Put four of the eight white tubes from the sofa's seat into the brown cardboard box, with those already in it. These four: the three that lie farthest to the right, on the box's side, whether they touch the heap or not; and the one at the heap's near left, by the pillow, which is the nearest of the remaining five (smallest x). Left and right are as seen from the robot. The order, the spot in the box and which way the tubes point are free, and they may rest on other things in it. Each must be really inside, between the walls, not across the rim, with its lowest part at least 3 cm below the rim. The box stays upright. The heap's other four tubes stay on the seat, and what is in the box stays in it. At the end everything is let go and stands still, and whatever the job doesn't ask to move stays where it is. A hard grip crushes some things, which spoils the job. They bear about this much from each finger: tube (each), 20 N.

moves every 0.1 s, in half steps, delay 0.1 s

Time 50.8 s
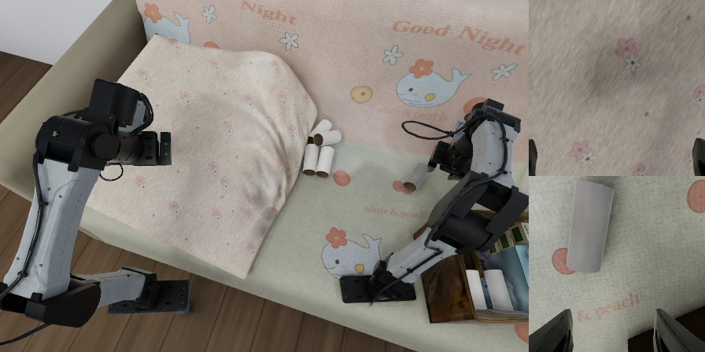C562 R628693354509599506586495449052 L438647342497587549600502502098

R500562564510532503500
R499544548508524503500
R497520530508516501500
R496508520506512501500
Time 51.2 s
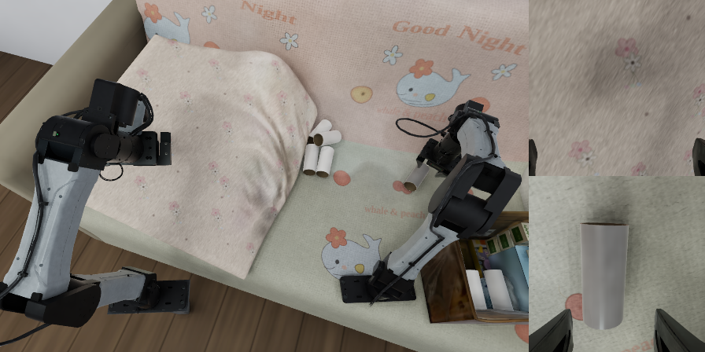C562 R629704362509599507578497438052 L438647342497587549600502502098

R495502513504508502500
R493502509502506504500
R493504509
R493504509
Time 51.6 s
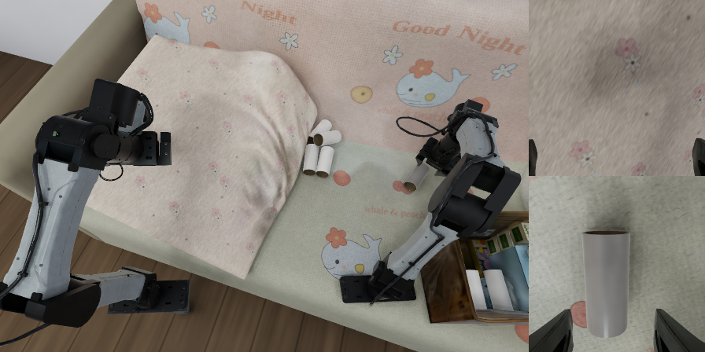C562 R629704363509599508577498436052 L438647342497587549600502502098

R493502509
R495500507
R499498506
R500496504
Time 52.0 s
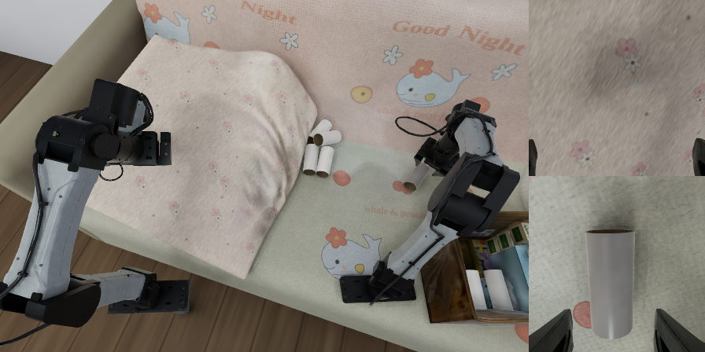C562 R628704363508599507576499435052 L438647342497587549600502502098

R502496504
R502496504
R502496504
R502496504
R502496504
R502496502
hold
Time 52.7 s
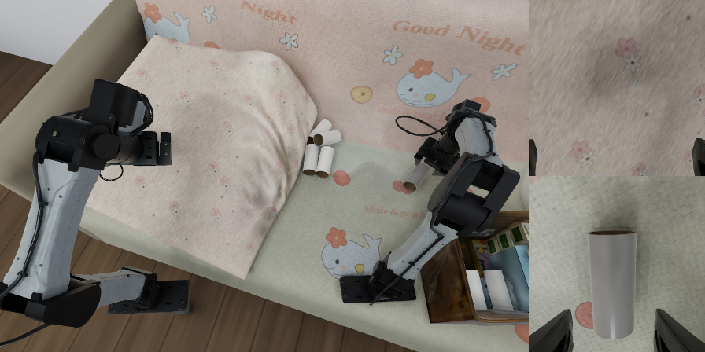C562 R628704364508599508576499435052 L438647342497587549600502502098

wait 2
R500514502
R502530504
R503556506
R500580502496498502500
R498586496
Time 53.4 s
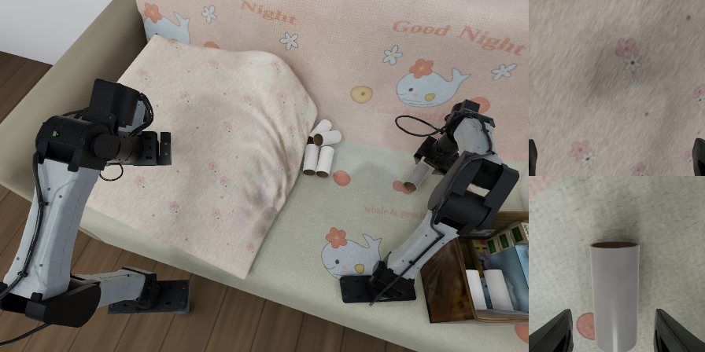C562 R629709366509599509576499435052 L438647342497587549600502502098

R498576496
R498552498
R498534498
R497524494500498500495
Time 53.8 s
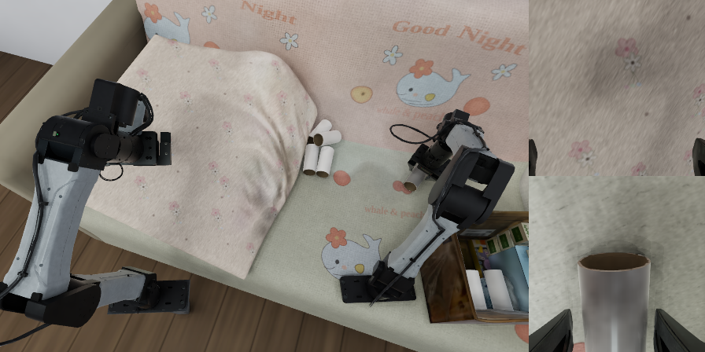C562 R629717366508599508576499435052 L438647342497587549600502502098

R495522490498498500495
R493522487496498502495
R491520485496498502495
R491518485494498503495
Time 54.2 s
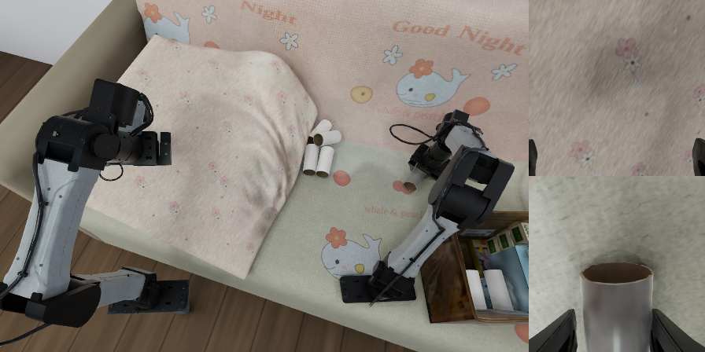C562 R630717367509599510576500435047 L438647342497587549600502502098

R490518483494498503495
R493512487496498502495
R495508490496498500495
R498504496
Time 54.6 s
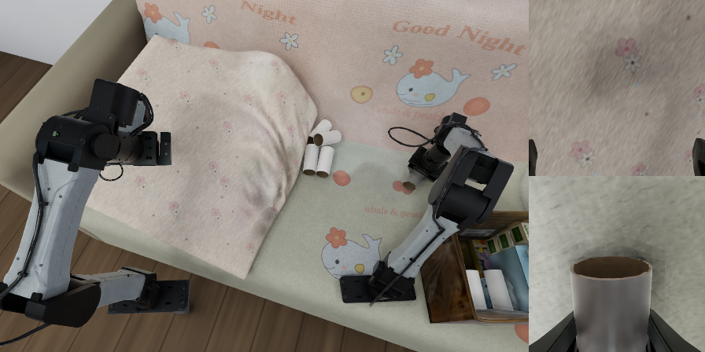C562 R629719366508599508576499435040 L438647342497587549600502502098

R498502496
R498502496
R496502496
R496502496
R496502496
R496484496
R496464496
R497420492500496498495
R499374488502492496508
R503328472509484487500
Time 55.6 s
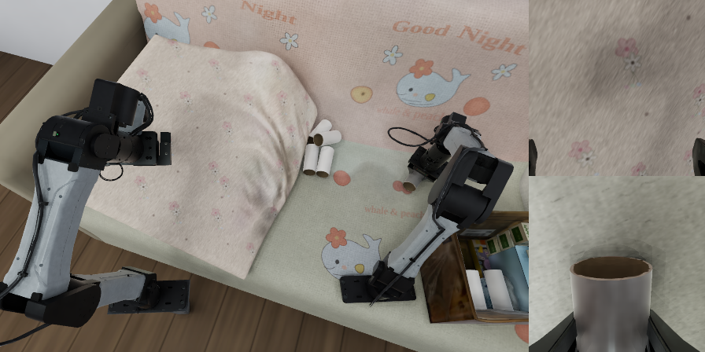C562 R628717365507600506577498436039 L438647342497587549600502502098

R508294457514478479500
R507288427516472474500
R512296411511470471500
R515322384507468467500
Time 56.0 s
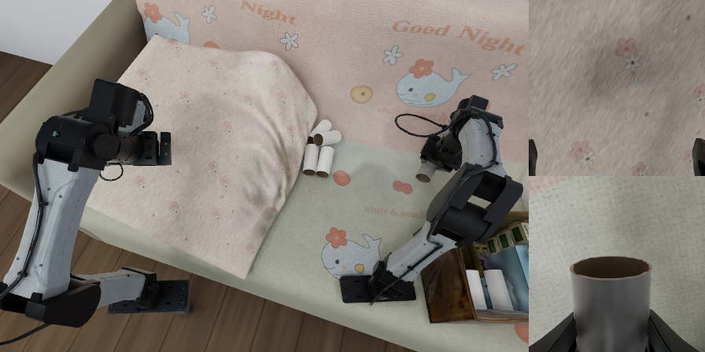C562 R627693361513598516584498446039 L438647342497587549600502502098

R518336368505466467500
R516358348503462466500
R513374336501460466500
R505404325499458468500
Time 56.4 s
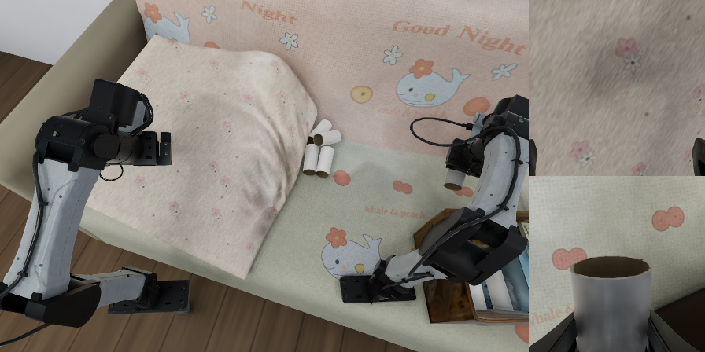C562 R630670343524594524591488460039 L438647342497587549600502502098

R499432321497456472500
R491462322496454478500
R486476331496450480500
R478488357498448482500
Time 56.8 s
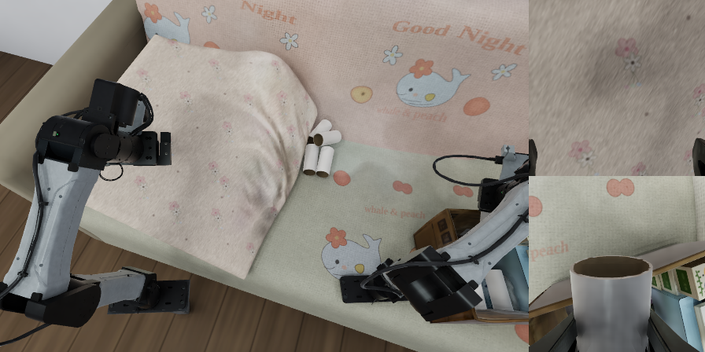C562 R635660309534590527592474472039 L438647342497587549600502502098

R475496386498448484500
R471496432503450486500
R472492462503456488500
R473486494505466489500
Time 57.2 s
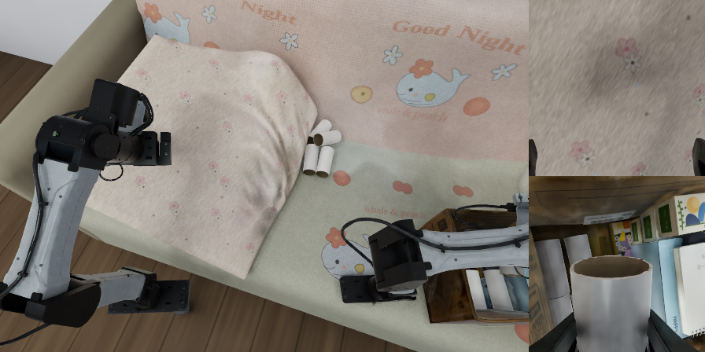C562 R635662290534589530594469486039 L438647342497587549600502502098

R477486508505476491500
R479486512506486495500
R481486508506494497500
R482486506506498497500
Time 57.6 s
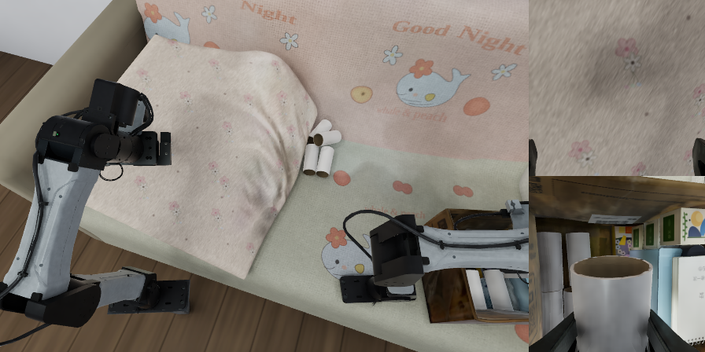C562 R634661291533588533594466496039 L438647342497587549600502502098

R482486506506500499500
R486486505506500497500
R488488503
R494488503
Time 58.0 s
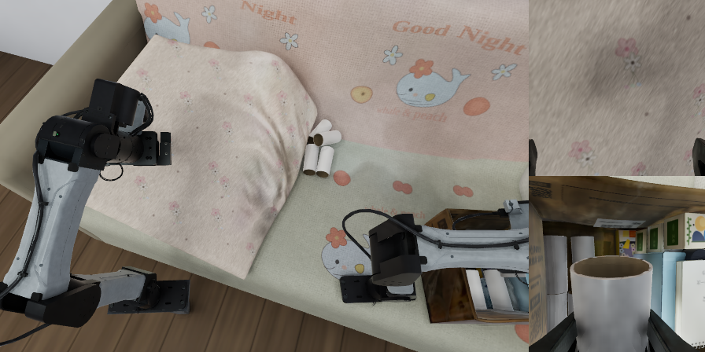C562 R632661291533588536594467496039 L438647342497587549600502502098

R498492500
R502494500
R504496500
R504496500
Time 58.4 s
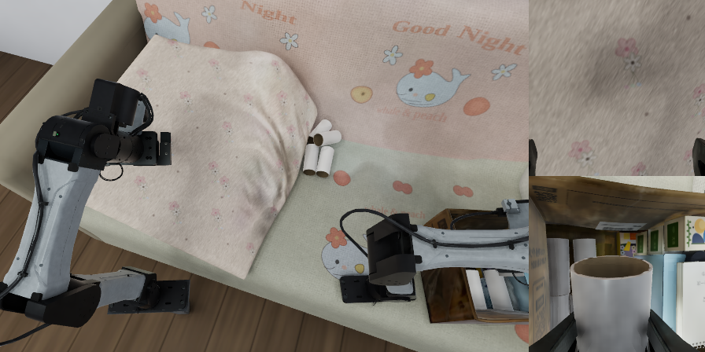C562 R631660291533587536594466495039 L438647342497587549600502502098

R504496500
R504498500
R504498500
hold
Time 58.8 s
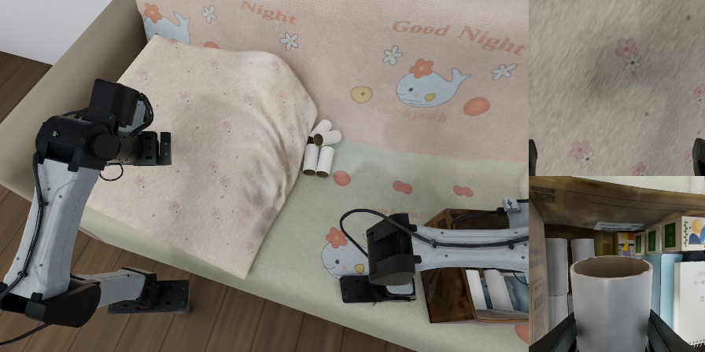C562 R632660291534587536594466495039 L438647342497587549600502502098

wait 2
R507514491496502502500
R512528483494502503500
R525564465488504505500
R539600446482506506500
R546624437480506504500
R552626435478504500500
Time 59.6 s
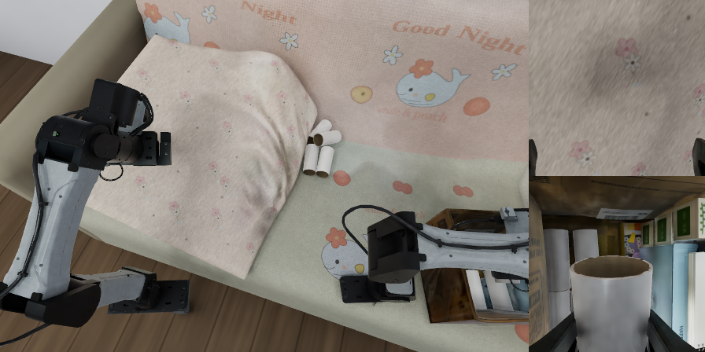C562 R633671287530590533595471493039 L438647342497587549600502502098

R549616443480502496500
R543606450481500494500
R534590461485500493500
R529578465487500493500
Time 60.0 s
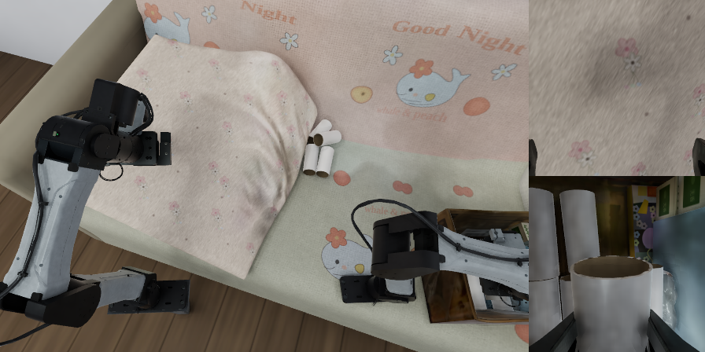C562 R637687281529592528596472493039 L438647342497587549600502502098

R524558474489500493500
R516544478489500495500
R512530483492500497500
R507524485492500501500
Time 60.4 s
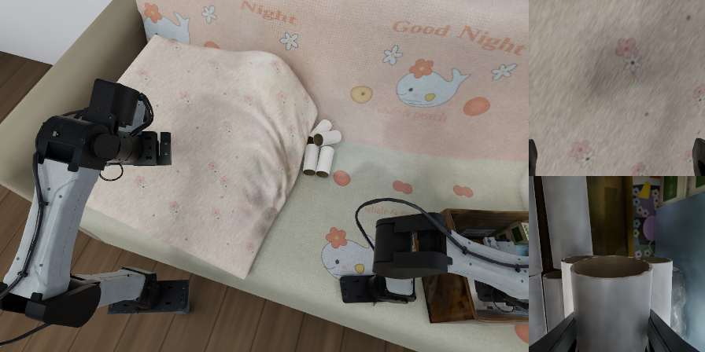C562 R640692279532591526595469494039 L438647342497587549600502502098

R503522486494500503500
R499522488494500503500
R499522488494500503514
R499522488494500503510
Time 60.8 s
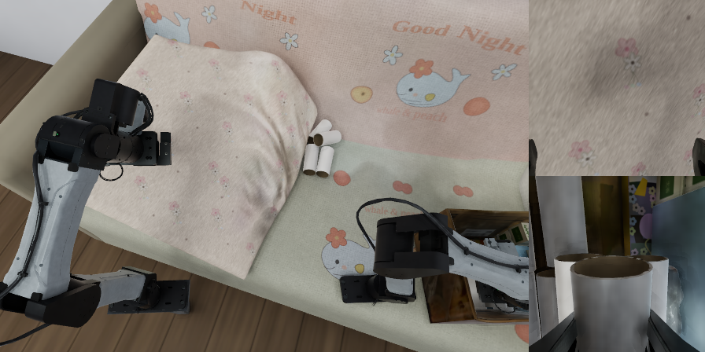C562 R641693279533591526594468495044 L438647342497587549600502502098

R497518490494502503500
R497512492
R500506496
hold
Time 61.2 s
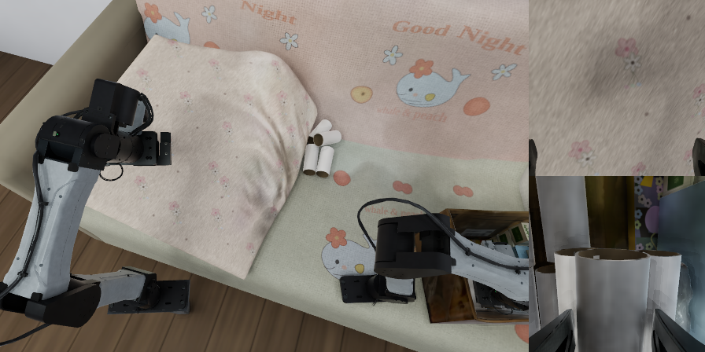C562 R640695277532592523595468495050 L438647342497587549600502502098

hold
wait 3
R498480504
R496462504
R497412508
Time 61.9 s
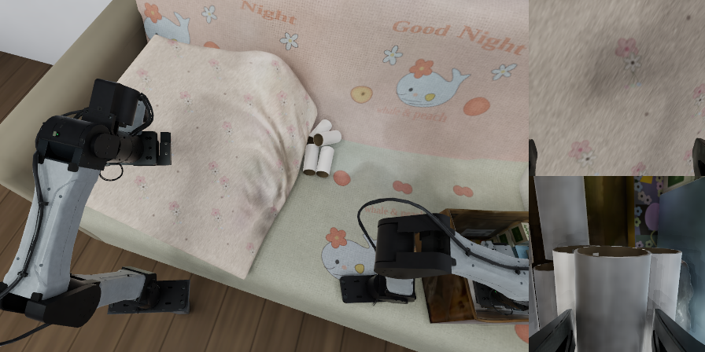C562 R641695277532592523595468495050 L438647342497587549600502502098

R495366511
R484338526510496495510
R466340539520494496510
R449368553534488495521
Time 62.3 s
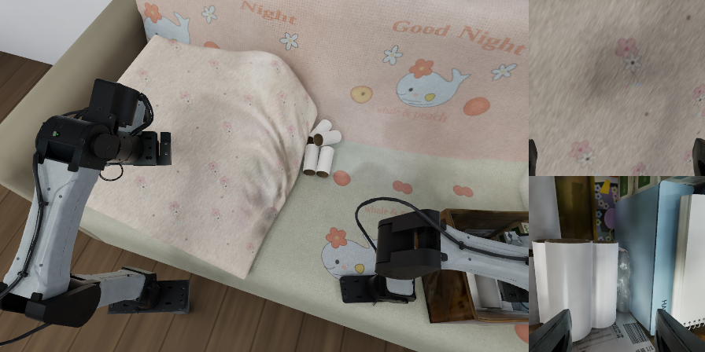C562 R644674277540589521591459497056 L438647342497587549600502502098

R446386563543484490516
R451420559539484490514
R461434554533484489506
R470452543523486492500
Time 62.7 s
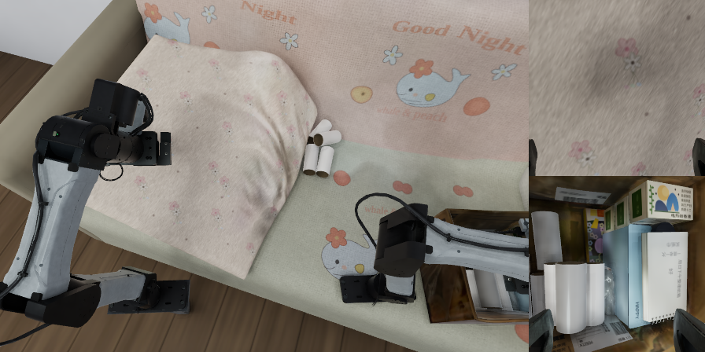C562 R639659283544582536589455494079 L438647342497587549600502502098

R477462532517490492500
R482472524512492495500
R484474520510494495500
R486474517508496495500
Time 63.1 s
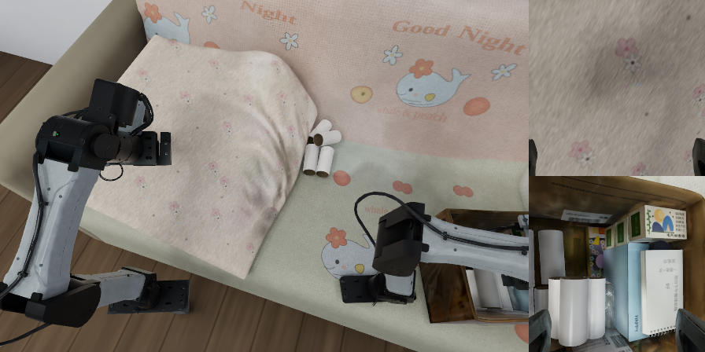C562 R638657285544580541589454495079 L438647342497587549600502502098

R486476517508496495500
R487478513506498495500
R491486509
R494494505
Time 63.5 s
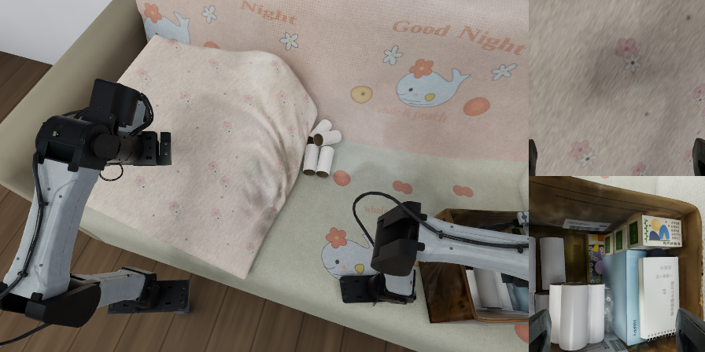C562 R637654287545578543588453495079 L438647342497587549600502502098

hold
hold
hold
hold
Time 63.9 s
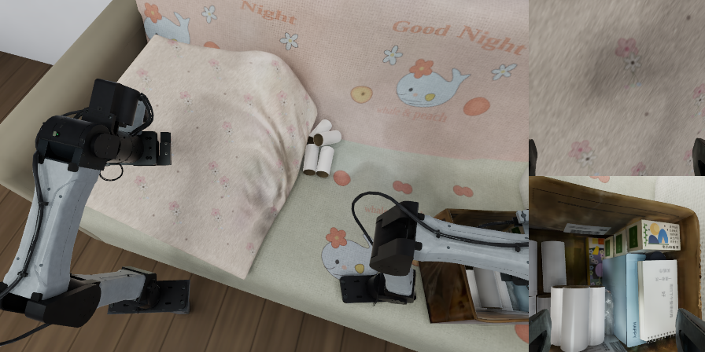C562 R636654287545578544588453495079 L438647342497587549600502502098

hold
hold
hold
hold
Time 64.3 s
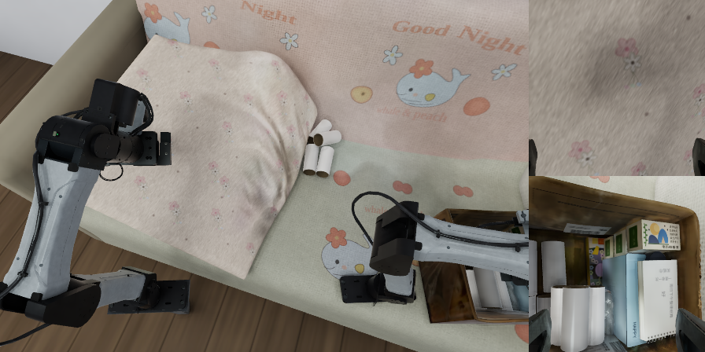C562 R636654287545578544588453495079 L438647342497587549600502502098

hold
hold
hold
hold
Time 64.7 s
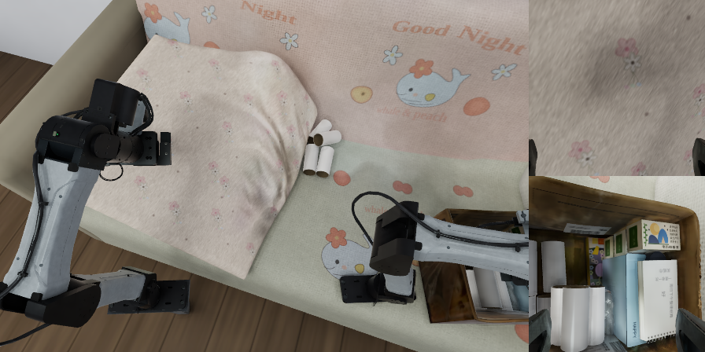C562 R636654287545578544588453495079 L438647342497587549600502502098

hold
hold
hold
hold
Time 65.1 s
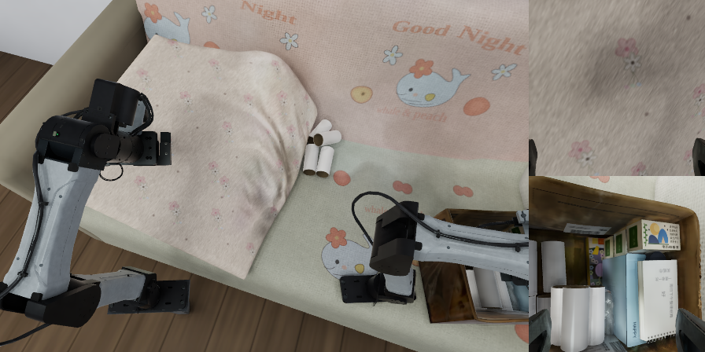C562 R636654287545578544588453495079 L438647342497587549600502502098

done
